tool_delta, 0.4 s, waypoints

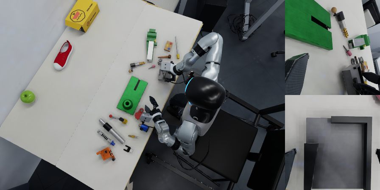R 142 1110 403, -49 87 5, 11 1 99, 80. L 34 1049 215, -41 31 86, 27 -86 44, 80. Camera 1159, 0 97 24, 100 0 0

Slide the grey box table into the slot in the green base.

R503502529499501499500 L500500500
